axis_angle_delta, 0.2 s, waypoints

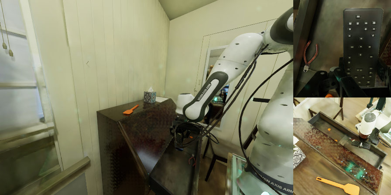R 373 21 227, 1 0 -100, 85 52 1, 52. Camera 159 568 642, 70 -68 -19, -69 -72 4

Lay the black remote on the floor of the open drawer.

position: -2.9 0.0 -4.8; rotation: -0.44 -0.89 0.15 0.8; gripper: 1.2
